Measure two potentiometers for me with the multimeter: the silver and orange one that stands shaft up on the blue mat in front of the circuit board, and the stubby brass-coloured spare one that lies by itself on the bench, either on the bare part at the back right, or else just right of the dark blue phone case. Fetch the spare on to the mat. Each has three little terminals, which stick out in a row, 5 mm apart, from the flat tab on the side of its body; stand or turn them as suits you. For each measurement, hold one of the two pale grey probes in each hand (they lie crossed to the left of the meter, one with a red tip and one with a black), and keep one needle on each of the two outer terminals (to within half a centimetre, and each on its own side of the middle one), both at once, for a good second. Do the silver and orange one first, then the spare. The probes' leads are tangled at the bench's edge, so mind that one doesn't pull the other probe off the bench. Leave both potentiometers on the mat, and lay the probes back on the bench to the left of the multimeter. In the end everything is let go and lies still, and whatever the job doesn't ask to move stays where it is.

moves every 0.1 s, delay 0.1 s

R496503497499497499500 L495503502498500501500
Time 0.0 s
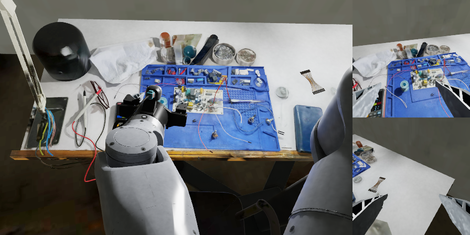C562 R682640383450557565580502560082e712572270 L491638337511556582599503485082e512557228

R492507494499495498500 L491506504496501503500
R481515488498488494492 L480513511492502506490
R472522481496482492492 L471520516488502509490
R462527476494476490487 L462525522485504512484
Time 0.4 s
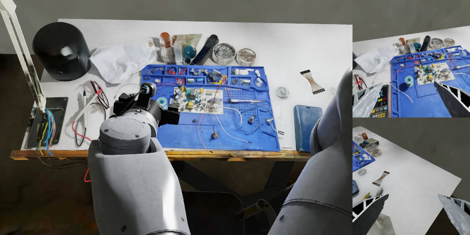C562 R676645378445562556570497572075e714571274 L483643340507566575598508484074e506558234

R459531472494473489491 L457528524482504513489
R455532471493471489487 L454529527481504514484
R455533470493471488491 L455529528482505514489
R454532470494471488486 L455530528482505513484
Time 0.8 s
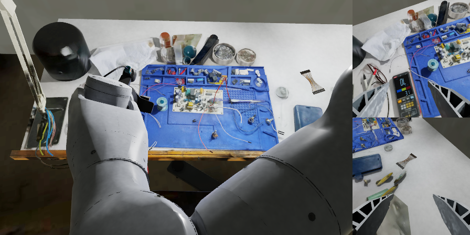C562 R661658367442576528537495593059e719568289 L464656349496584554594522474054e493562253

R455532470493471489490 L455531527481504513489
R455532469493471489486 L455530527481503513484
R455532470494470488491 L456530527482504513489
R459528472494473490489 L461527525484504512486
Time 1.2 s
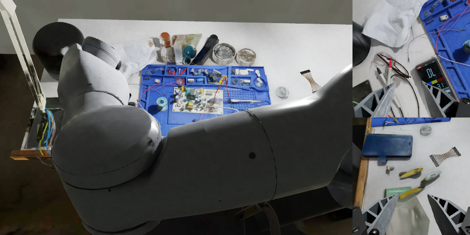C562 R644672356451587500500500600042e721568314 L445668359481593531587530462035e486568277

R464525475495475491493 L466525520486503510491
R476518481496483493494 L477517513490501507493
R484512487497488496500 L486511508493501505500
R494506494499495498500 L494506503496500502500
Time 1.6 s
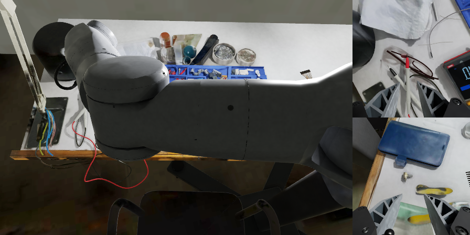C562 R634679348461591484475507597033e715568339 L434674364472594517583533455024e486574295

R498502498 L498503500
hold
hold
hold
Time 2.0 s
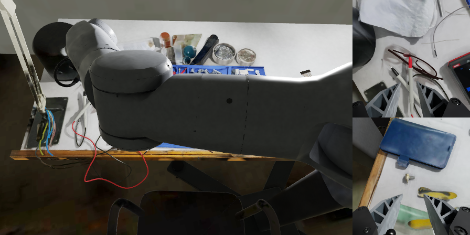C562 R633679348463591484474507596033e713569342 L434675365471595516583533455024e487575298

hold
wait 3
R496504497 L499505500
R492507495500501500500 L497510500
R485513491499503500500 L495518500500499500500
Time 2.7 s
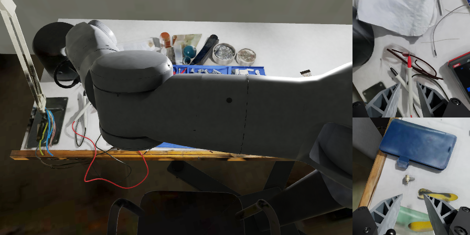C562 R632681347462591484475506597033e712570345 L433677364472595516583532455024e487576299

R480518489499505500500 L493524499
R485518490 L494521499
R492515492 L495516501
R495512497 L496511503
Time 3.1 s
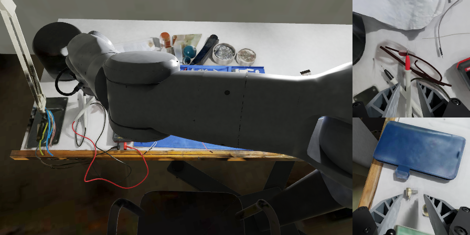C562 R626687344461591485480507598033e707573351 L430685364472595515584532455024e489581303

R496511498 L498510502
R498507499 L499506501
R500503500 L500502501
R500500501
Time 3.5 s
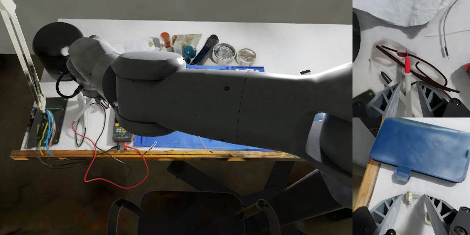C562 R625689343462591485479508598033e705575353 L430687364471595515583532455024e491583306

hold
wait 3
R500500501500500500467 L500500501500499500475
R500500501500500500467 L500500501500499500475
R500500500500500500480 L500500500500500501488
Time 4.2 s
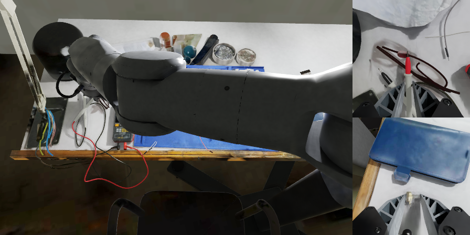C562 R625689343462591485479507598021e705575353 L430687365471595515584532456011e491583306

R500500500500500500480 L500500500500500500490
R500500500500500500480 L501500500500500500490
L500500500500500500490
hold
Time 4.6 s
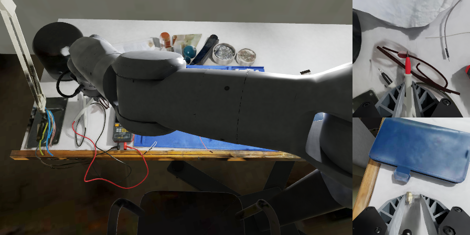C562 R625689343462591485479507598021e705575353 L430687365471594515584533456011e491583306

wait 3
R500494500 L500496500
R500487500 L500492500
R495474503501502500490 L499483499
R490465506501503500490 L498475499
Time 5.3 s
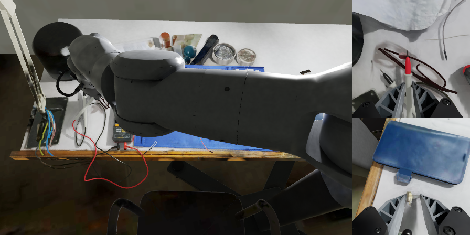C562 R625685343462591485480508598021e705574353 L431684365472595515584532456011e490581304

R468470515501510501490 L501471498
R450481523501518501490 L504471497
R440488519500518501490 L510478494499494496490
R439491513500517501490 L513484492497488493490
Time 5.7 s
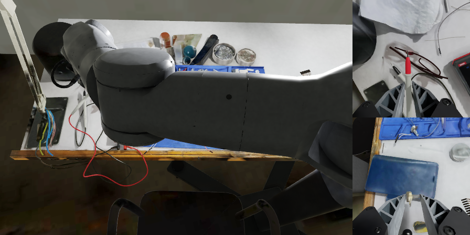C562 R608675351460591495504507600021e700576357 L432674363473595513586530459011e487575299

R437494507500517501490 L520490489495483490490
R436495501500516501490 L526493488494480488490
R434496492499516501490 L529495487494480487490
R433496488499516501490 L530495487494480488490
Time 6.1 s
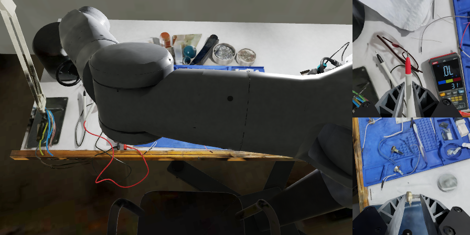C562 R584673355461592508531506595021e682589366 L443672358488599499598511482011e487573299

R431496482499516502490 L529495485494479488490
R431496481499517502490 L530496486494480487490
R431497480499517501490 L529496484494480487490
R431496481499517501490 L528497483493479488490
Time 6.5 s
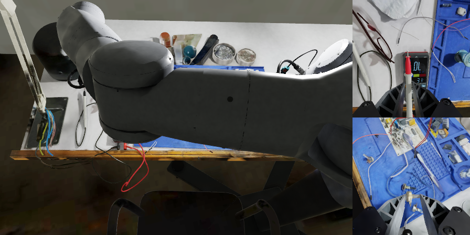C562 R559672351464591518556506583021e656602366 L457670353511599492599490512011e487570301

R431496480499517502490 L525495479491479489490
R432496480499517501490 L525493478490478489490e509466528
R442503484499513501490e435502478 L524493476490478489490e511472528
R450509489500510501490e447496480 L524493476490478489490
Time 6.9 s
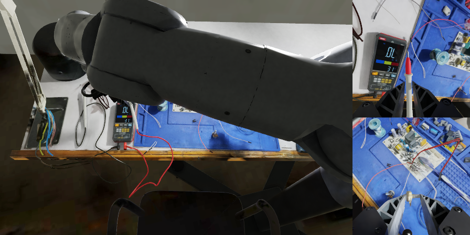C562 R534672345468591525574508567021e631609359 L470669347533594489587474542011e490561309

R470522501501505500490 L522495476490481490490
R481530505 L525496479491482489490
R492533508 L521497481492485491490
R493528507 L516498483493488493490
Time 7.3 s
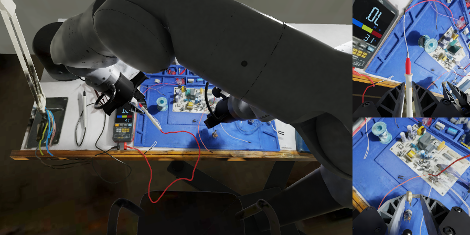C562 R525683347469591527577508563021e619609353 L481667341551586492567467566011e494557317

R494519504 L511499488495492495490
R496513503 L507501490496495497490
R498506501500500500514 L503501494498497499490
R500502500500500500507 L501501495
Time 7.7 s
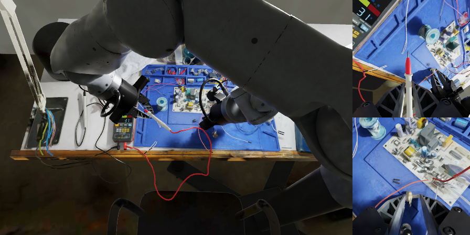C562 R524688349469591527577508563022e618610351 L484666338556583493559466573011e496557321

L500500497
hold
hold
hold
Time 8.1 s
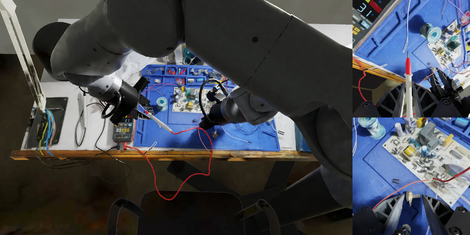C562 R523688348469591527577508563028e618610351 L484666338556583493559467574011e496557321

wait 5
R502494498
R504488496
R506475493
R508464491499501501500
R494464490491507511500
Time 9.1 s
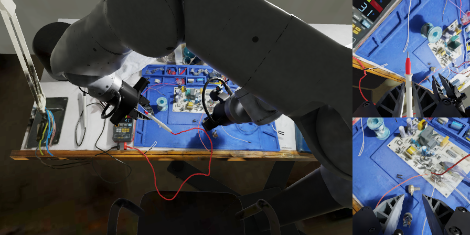C562 R526679345469591527577508563028e620610353 L484666338556583493559467574011e496556321

R481470492484514520500
R478476493481517522500
R476478491480516522500
R475479489480516522500
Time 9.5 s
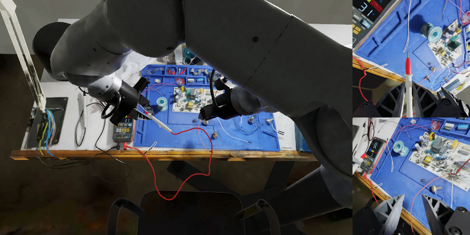C562 R516667341445583513579546540028e626614352 L484666338556583493559467574011e496556321

R475481489480516522500
R474484485480516523500
R474487483479517522500
R476491482481515520500
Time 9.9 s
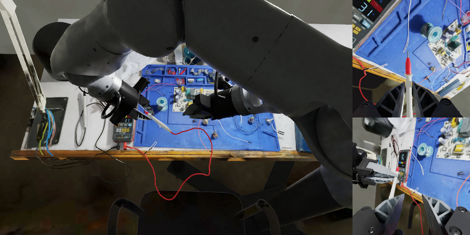C562 R504658336423563508563577505028e631622344 L484666338556583493559467574011e496556321

R477493482483513518500
R484496486487509512500
R490498490491505507500
R495499497496503503500
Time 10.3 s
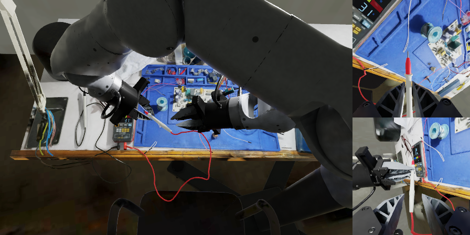C562 R497656330413548509546587483028e631628334 L484666338556583493559467574011e496556321

R499501499
hold
hold
hold
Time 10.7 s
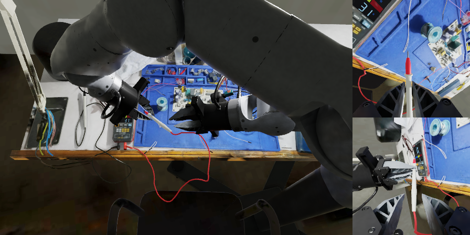C562 R497656330413548509546587481028e631628332 L484666338556583493559467574011e496556321

R496504501 L504498500
R491508502498500499500 L508496499
R489508502 L510494500
R489505502 L510494500e513492516
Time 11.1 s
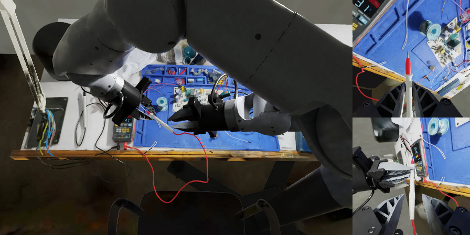C562 R494658331413549509547586480028e629628331 L487665337556583493559467574011e497554323

R493502500500500500472 L506496500e511496515
R497500500500500500472 L500499496
R499500500500499500486 L499500497
R500501501500500500490 L500500499
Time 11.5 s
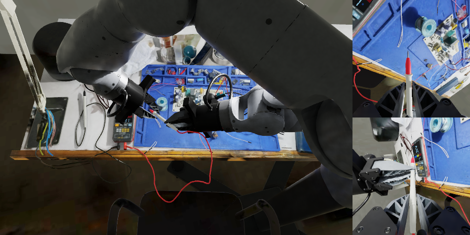C562 R493659330413549508546586480010e627627331 L488664338556583493559467573011e500552326

R501501502500500500490
R501501502500500500491
R501501502
R501501502
R501501502
R501502502
R501501501
R500501501 L500500499500500500514
L500500499500500500511
L500500500500500500508
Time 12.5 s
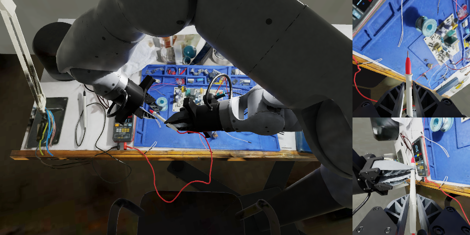C562 R493659330413549508546586480010e627627331 L488664337556583493559467574020e499552326

hold
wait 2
L495495501
L492490501
R506499499501499499491 L482485504502502503500
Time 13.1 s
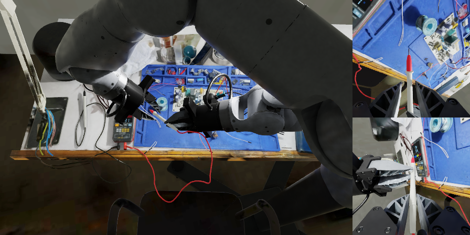C562 R493659330413549508546586480010e628627332 L487662337556583492559467574020e500551326

R512497497 L475483505504503506500e506492505
R524495493503491493491 L466495508511506514500e509488508
R535494490505483487491 L459508506515510521500
R546488492507478485491 L460512506516511522500
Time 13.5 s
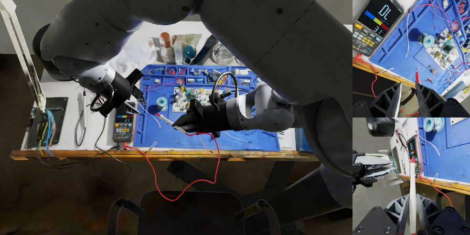C562 R502658327418558499557581489010e632626337 L474661340539592500572470563020e501547326

R554488491508476484491 L461513507516511522500
R556492495508476484491 L461513507516510522500
R555496498508477484491 L461514506517510522500
R554502503509477483491 L462514506517510522500
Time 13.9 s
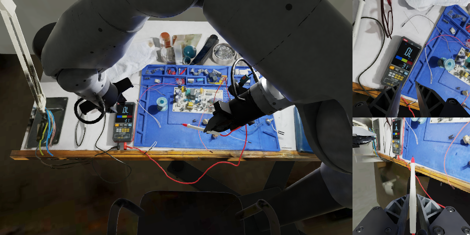C562 R524656323439577480574564520010e639619351 L456667344507598520589485543020e500545323

R553506505508477483491e509473532 L462514505516510521500e486508483
R547508508507479485491e507471530 L462515504516511521500e484516482
R544510510508480486491 L463516506517510521500
R531508507506486490491 L464515505516509520500
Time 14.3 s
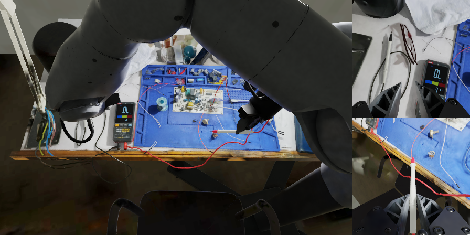C562 R544659324466590472575544549010e642611361 L439671347481588544596507527020e495550317

R519504504504492494491 L467515504514509519500
R509502502502496497491e499481514 L476512501509506513500
R503501501e498481514 L486509499505504508500
R502501504 L493504501503502504500
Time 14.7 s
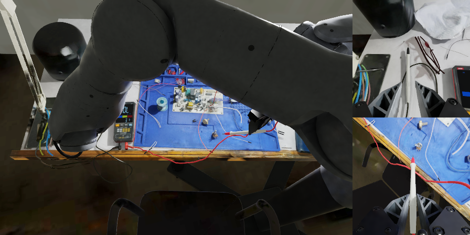C562 R549660325473592473574538556010e642605365 L429675348469575558595524520020e492560314

R502501501 L499503500
R501501500
hold
hold
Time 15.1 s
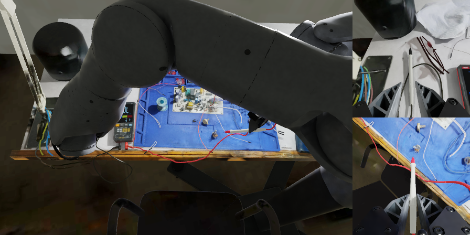C562 R549660325473593473574538556010e642603367 L428676348469575559595524520020e491563314

L499505503
L498510504
L497519506500501500500
L496526508
L496524505
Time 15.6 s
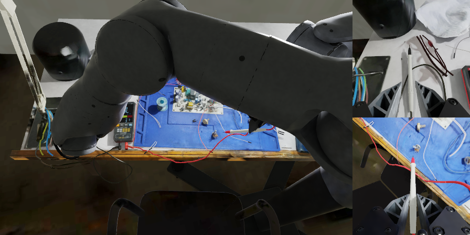C562 R549660325473593473574538556010e642603367 L427682351469574560595525519020e491569313

L497518500
L497513498
L498512498
L499507499500500500479
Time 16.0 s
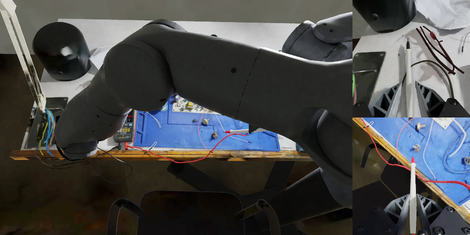C562 R549660325473593473574538556010e642603367 L426688351469574560595525519020e492576312

L500503499500500500479
L500500500500500500491
L500500500500500500491
L500500500500500500491
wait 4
L500493499
L500486497
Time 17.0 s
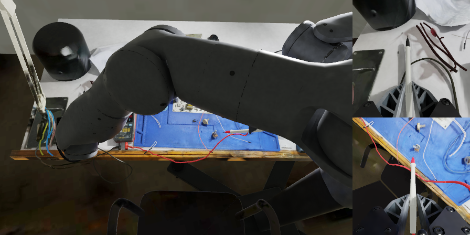C562 R549660325473593473574538556010e641603367 L426689351470574560595524518009e492575312

L499469494
Re499490506 L500456490
Re499488507 L513454484495501495491
R501500503 L528459478488502491491
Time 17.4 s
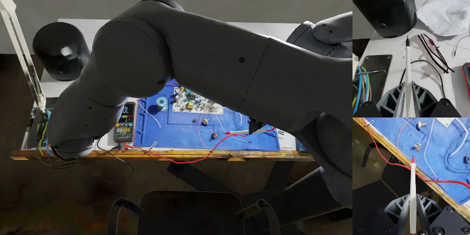C562 R549660325473592473574538556010e641602368 L429675346472577557596522517009e492561313

L541465476483503488491
L549469475480504485491e520447511
L553473473479504484491e522455511
Re499493504 L553474475480504485491
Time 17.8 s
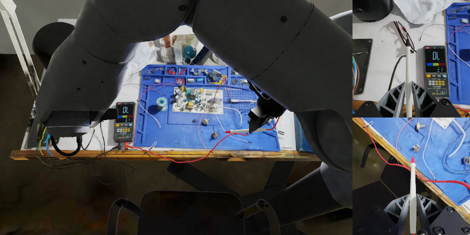C562 R549660325473593473574538556010e641600369 L449664334494594534600504508009e499541318

Re499492504 L555478477479505485491
L556481479479505486491
L559486483480505487491
L561490485481504487491e523488515
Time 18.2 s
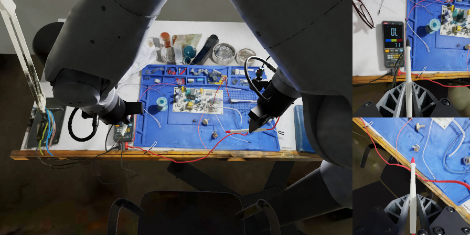C562 R549660325473593473574537556010e641599369 L472657325516599504599484504009e509532326

R499500499 L564494489482504486491e520493514
R499501499 L566495493482504486491
R500505500 L566497492481505486491
R501507501 L566497491481505486491
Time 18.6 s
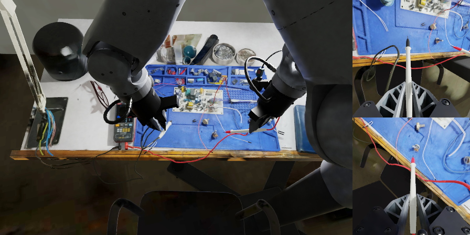C562 R549661325473593473574538556010e641599369 L499654321535591477594465506009e517531333

R502511502 L558500491483505487491e512510515
R502513503 L550503493485504489491e507513512
R503514503 L530514497493502494491
R503513503 L512523499498501498491
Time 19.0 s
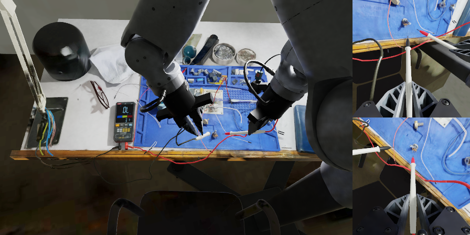C562 R550665326473592473573538556010e642600369 L518656319546579459588453510009e521536339

R502508502e501498501 L503522499
R501504501e500497502 L501519499
R500501502 L500511500
L501504500
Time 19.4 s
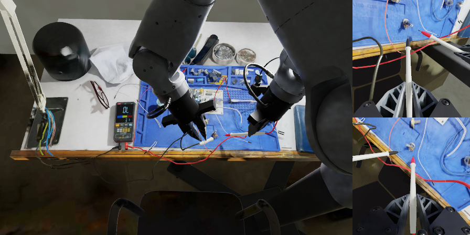C562 R550667326473593473573538556010e642600369 L519663318546578458588453510009e520542341

hold
hold
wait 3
R498503500 L501503501
R495507500 L502507502
